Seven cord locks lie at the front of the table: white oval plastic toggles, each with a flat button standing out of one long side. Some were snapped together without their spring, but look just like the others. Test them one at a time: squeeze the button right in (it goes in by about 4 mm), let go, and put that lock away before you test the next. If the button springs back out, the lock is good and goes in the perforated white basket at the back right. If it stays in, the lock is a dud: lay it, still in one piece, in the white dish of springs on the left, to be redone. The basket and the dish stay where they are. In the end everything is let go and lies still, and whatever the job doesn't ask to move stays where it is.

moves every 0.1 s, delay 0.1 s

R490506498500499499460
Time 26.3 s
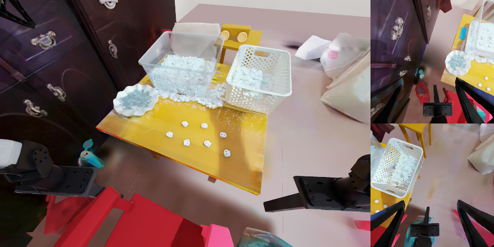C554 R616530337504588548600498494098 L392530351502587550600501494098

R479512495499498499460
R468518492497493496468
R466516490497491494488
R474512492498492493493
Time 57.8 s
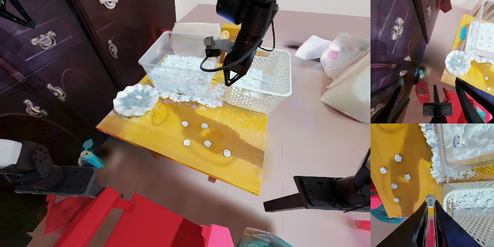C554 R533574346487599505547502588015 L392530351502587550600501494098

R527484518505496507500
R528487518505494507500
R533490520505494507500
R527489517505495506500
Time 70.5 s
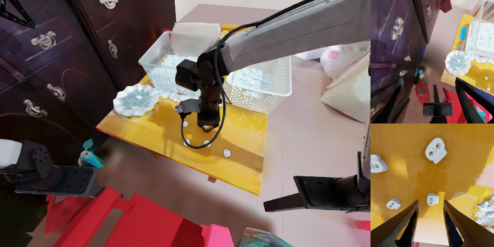C554 R514606325502600500510500600047 L392530351502587550600501494098

R496513503
R497514502
R497514502
R500500500
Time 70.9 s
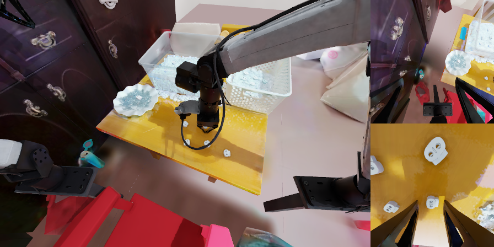C554 R514608325501600500510500600047 L392530351502587550600501494098

R500500500
hold
R499501501
R499501501500500501462
R499501501500500501462
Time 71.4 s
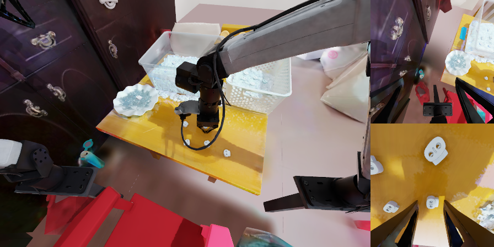C554 R514608325502600500509499600039 L392530351502587550600501494098

R499501501500500501479
R498501501500500501494
R499501501500500501494
R499501501500500501494
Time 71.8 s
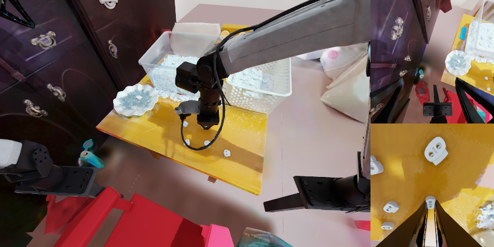C554 R514608325502600500509500600015 L392530351502587550600501494098

R499501501500500501504
R499501501
R499500501500500501518
R499501501500500501518
R499501502501500500512
R499501503
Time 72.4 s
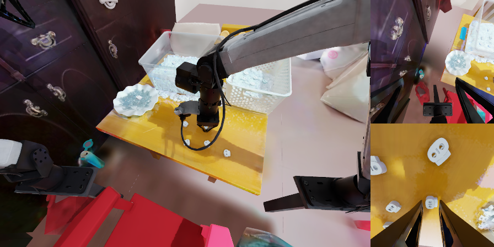C554 R514608324501600499509501600032 L392530351502587550600501494098

R499501503
R499501504
R499501504
R499501504
R499501504
R499501504
R499501504
R499500503
hold
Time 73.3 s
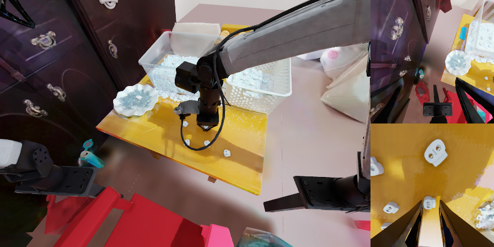C554 R514608325501600501509499600032 L392530351502587550600501494098

hold
hold
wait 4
R500500499499500500478
R500500499499500500478
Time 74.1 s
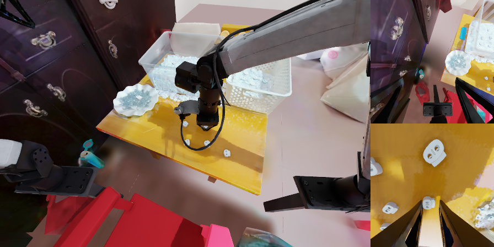C554 R514608326501600501509498600027 L392530351502587550600501494098

R500500499499500500487
R500500500500500500495
R500500500500500500495
R500500500500500500495
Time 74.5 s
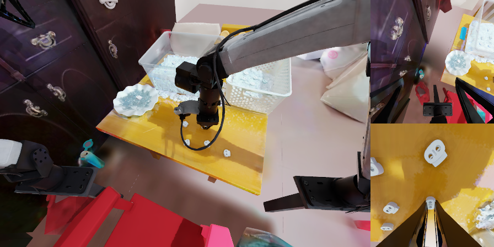C554 R514608325501600501509499600015 L392530351502587550600501494098

R500488500500501501505
R501475501
R504454504501504505500
R507435507503507509500
R516423513504509512500
R521415519504510514500
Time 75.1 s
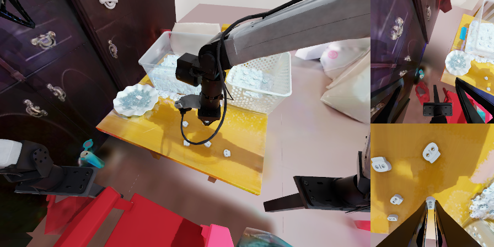C554 R515600327499600501513499599015 L392530351502587550600501494098

R529423525504510514500
R536435528502509512500
R539453525501506509500
R536464523501503508500
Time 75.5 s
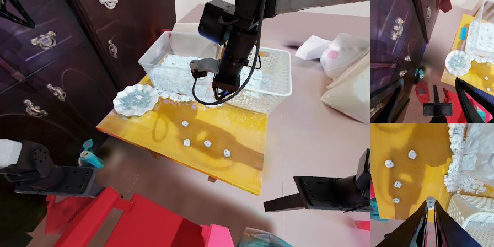C554 R524579337488599507527497596015 L392530351502587550600501494098

R532470520502501508500
R519475511502498508500
R520478513503498508500
R522481517503498508500
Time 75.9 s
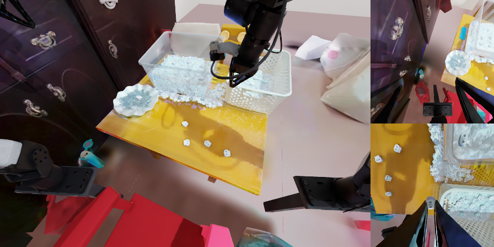C554 R535575345485599507533499594015 L392530351502587550600501494098

R528483522503499509500
R522484517504499508500
R521488516504499508500
R520492516504498508500
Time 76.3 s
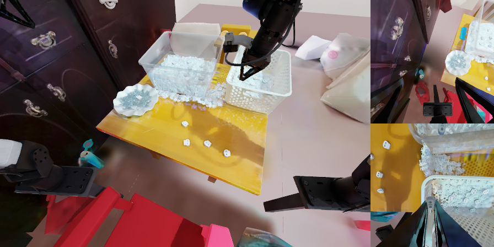C554 R545574352481598507537501593015 L392530351502587550600501494098

R525496520504498508500
R519495517505498507500
R518501518505498506500
R517508518504497506500
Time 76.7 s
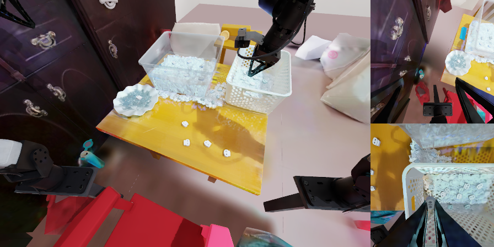C554 R553575358477597509540501592015 L392530351502587550600501494098

R521513521503498507500
R517511517502498506500
R515518517502498505500
R512523516502497505500
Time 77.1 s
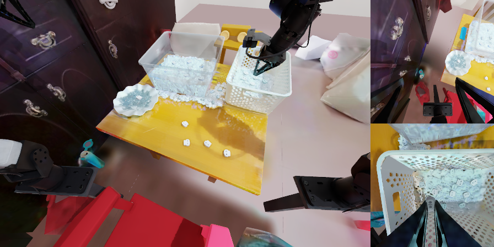C554 R561579364474596510542501591015 L392530351502587550600501494098

R514528517502497505500
R512521514502498505500
R509520512503498504500
R503518509504497504500
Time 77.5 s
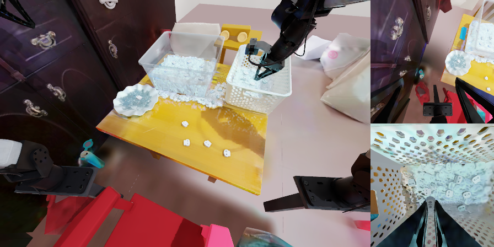C554 R566587368473596509542503591015 L392530351502587550600501494098

R502520508504497504500
R502520507503497504500
R502514507503498504500
R501510506503498503500
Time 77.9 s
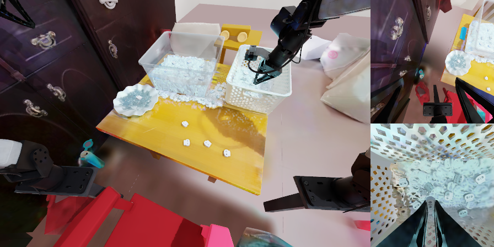C554 R568594370472595510542503591015 L392530351502587550600501494098

R498508504503497503500
R498509502502497503500
R498510500501498503500
R499510500501498503500
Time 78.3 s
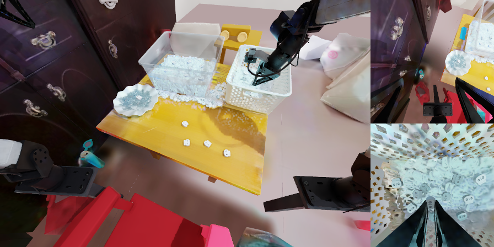C554 R568597372471595512541502591015 L392530351502587550600501494098

R499510500501498503500
R499508500501498503500
R499506500501498503500
R498503500501498502500
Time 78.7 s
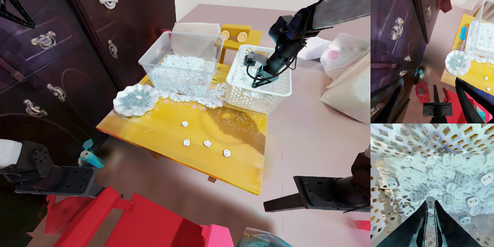C554 R568600372471595511541502591015 L392530351502587550600501494098

R498501499501498502500
R498500499501498502500
R498500499501498502500
R498500499501498502500
R498500499501498502500
R498500499501498502500
R498500498
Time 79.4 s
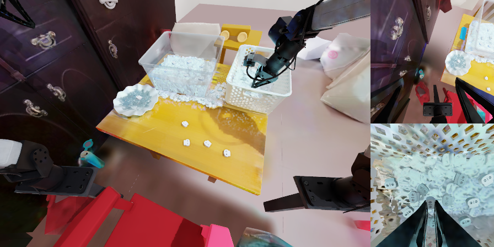C554 R568600372470595511541502591015 L392530351502587550600501494098

hold
hold
R500497501
R500497500
